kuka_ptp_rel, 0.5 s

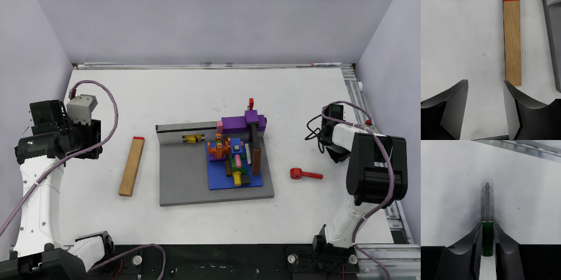R joints -7 104 56 -23 41 62, 332 -438 20, 16 -67 -72, -97 -23 1, 14. L joints 13 63 63 -52 14 18, 267 338 205, 63 -10 -77, -17 -99 -1, 44. Camera -168 9 954, 52 0 -86, -1 -100 0

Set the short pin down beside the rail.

R: PTP_REL {A1 9.04, A2 -11.62, A3 5.51, A4 -18.77, A5 0.82, A6 1.81}
R: GRIP(0.0)
L: GRIP(44.3)
